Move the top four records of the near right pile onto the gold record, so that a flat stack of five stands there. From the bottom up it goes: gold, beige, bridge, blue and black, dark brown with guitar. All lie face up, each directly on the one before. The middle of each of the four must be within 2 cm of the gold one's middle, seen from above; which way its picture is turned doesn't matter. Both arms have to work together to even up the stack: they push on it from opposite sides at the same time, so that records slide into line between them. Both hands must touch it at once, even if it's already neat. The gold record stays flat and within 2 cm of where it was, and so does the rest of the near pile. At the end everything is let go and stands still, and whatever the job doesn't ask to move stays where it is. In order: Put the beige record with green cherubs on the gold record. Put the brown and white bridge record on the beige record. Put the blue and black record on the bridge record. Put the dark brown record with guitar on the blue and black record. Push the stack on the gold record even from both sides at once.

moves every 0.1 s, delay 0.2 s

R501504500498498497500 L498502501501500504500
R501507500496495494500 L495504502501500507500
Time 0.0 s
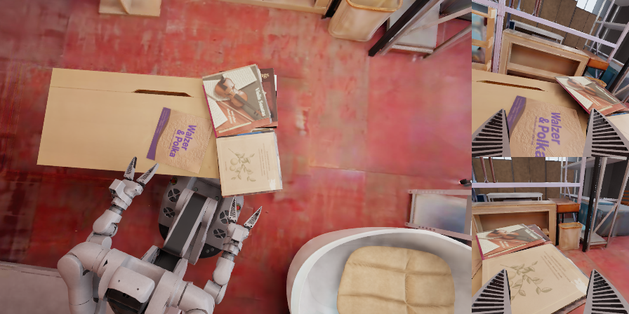C583 R507819235536534587593499462119e427781092 L388818284537534586591470473119e337780128

R502515500492490489500 L490509505503501514485e467501513
R503521499490487485500 L486513507504501520485e458503519
R503523500489485483500 L488514507503503524482
R503523501489483482500 L487514508502503524489
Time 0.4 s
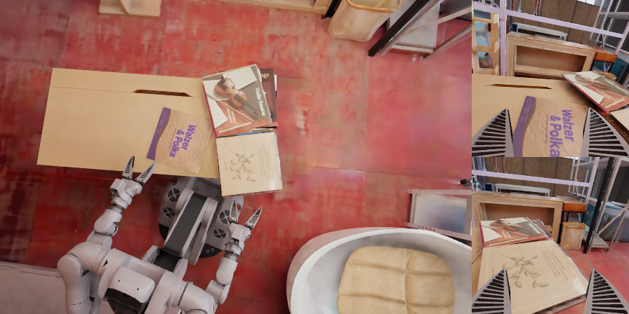C583 R509825234530538587595482475119e435783089 L382823286529538588596490472103e330781132

R503523501490482481500 L487512509502504524483
R503523501490482481500 L486512510502504524488
R502523501490482482500 L486513510501504525482
R502522501491482482500 L486514510500505525487
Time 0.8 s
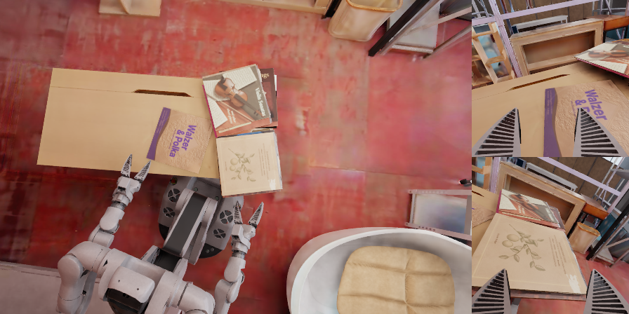C583 R510835233520545587589455502119e451785085 L375829289518545587592525469078e317785143

R503523501492481482500 L485513511499505524482
R503523501492481482500 L484514511498505524488
R503523500493480481500 L483514512497506525482
R503522500493480482500 L483513513496507525487
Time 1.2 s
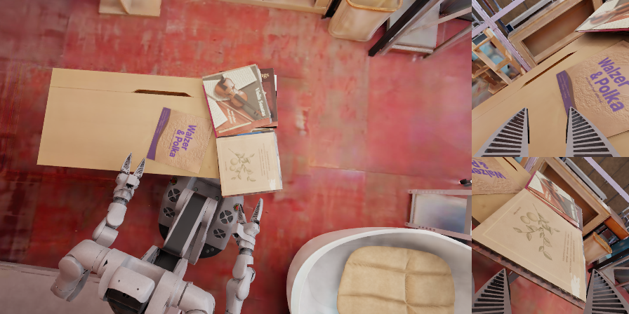C583 R512845233511552584571436530119e468784084 L368837292506552585575554462052e308792162

R503523500493480482500 L482512514496507524481
R503522501494480482500 L481511515496507524487e516524530
R503523503495480483500 L482517511492507524482e522527522
R503522507496479483500 L479520510490508527488e516521532
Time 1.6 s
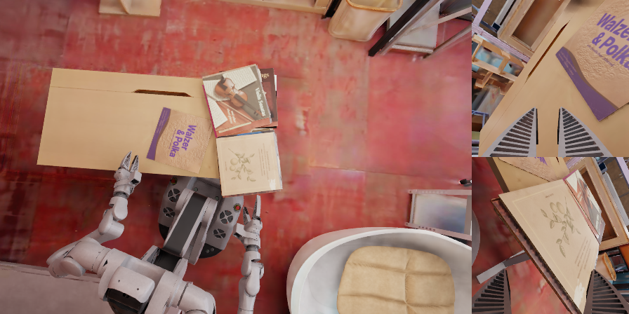C583 R513855233502559581541426553119e483782087 L361842296497556583551572453025e303795182

R501521521496480483500 L476523510488510531482e509512538
R497521533496482485500 L474524511487511533488e504507536
R497516538498485488500 L479517509490508525500e505506520
R500512539499487489500 L486510505494504515500e507507504
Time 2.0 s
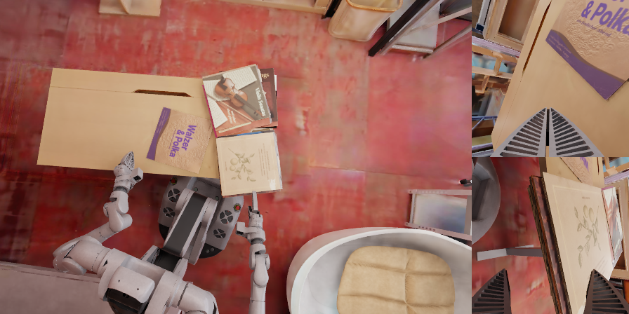C583 R512865239494565576507424565119e498783095 L355848299489562577527577442000e306800188

R503510525500493493500 L497503504499501504500
R506508513501498497500 L501500502
R503510503 L501499502e510508483
R503507501 Le513510477
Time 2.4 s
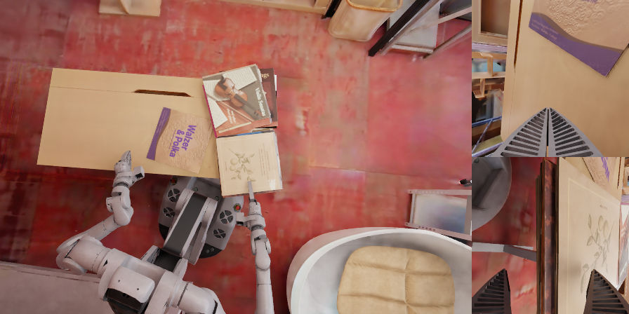C583 R512871248491566574493425566119e507785105 L352851300483564575515577437000e308802190

R501506499 L501503497
R500506498 L499501498
R500504499 Le509505484
Le509506484
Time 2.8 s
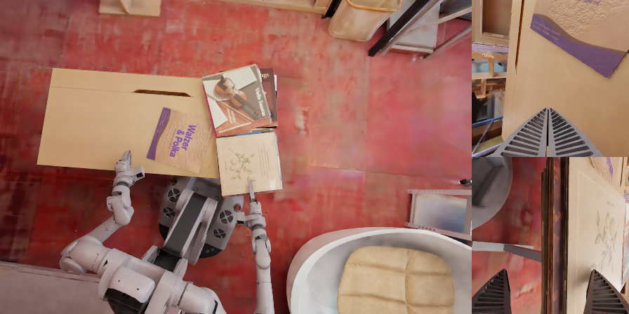C583 R513873248492566575493425566119e508786106 L352851301483564575514577438000e311804186

hold
R498501499
R498501499
hold
